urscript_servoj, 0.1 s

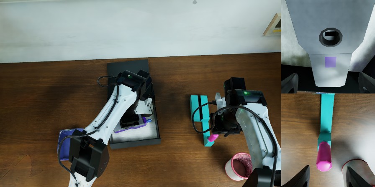R joints -6 101 83 -72 -1 -6, 327 -285 142, 1 1 -100, 0 -100 -1, 42. L joints -30 143 138 -95 -10 43, 398 62 98, -8 24 -97, -96 -27 2, 67. Camera 60 -7 941, 47 0 -88, -3 -100 -1
servoj([-0.1130, 1.7684, 1.4547, -1.2533, -0.0098, -0.1063]) # right
rq_move(151) # right
servoj([-0.5240, 2.4989, 2.4054, -1.6622, -0.1721, 0.7572]) # left
rq_move(89) # left

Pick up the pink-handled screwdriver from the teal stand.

servoj([-0.1127, 1.7655, 1.4144, -1.2429, -0.0322, -0.1145]) # right
rq_move(92) # left
